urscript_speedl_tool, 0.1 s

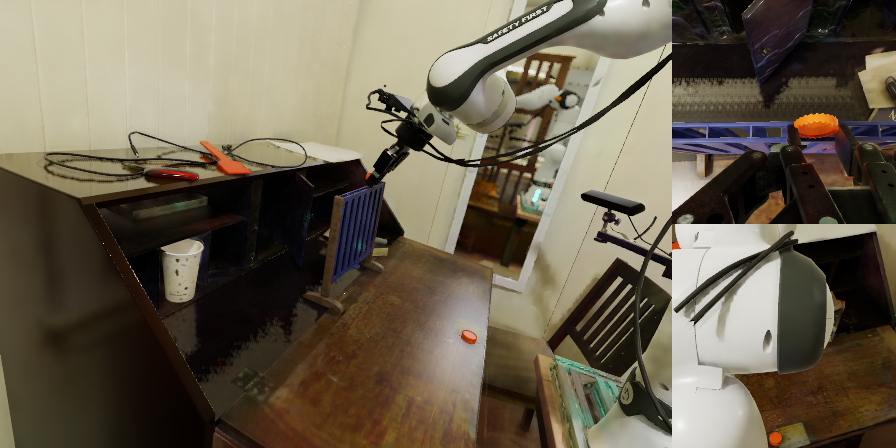R 119 161 833, -44 87 22, 45 0 89, 30. Camera 430, 5 33 94, 99 -16 0

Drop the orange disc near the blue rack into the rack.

speedl(in_tool([-0.012, 0.000, 0.004, 0.00, 0.00, 0.00]), a=5)
rq_move(254)
